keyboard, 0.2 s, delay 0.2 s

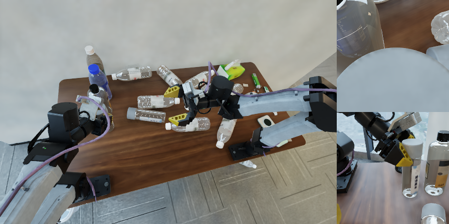R 68 473 281, -98 10 -20, -20 -1 98, 93. L -188 553 275, 22 58 78, 96 0 -27, 54. Camera 687, 12 87 48, 99 -13 0

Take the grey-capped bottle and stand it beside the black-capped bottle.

L> x7
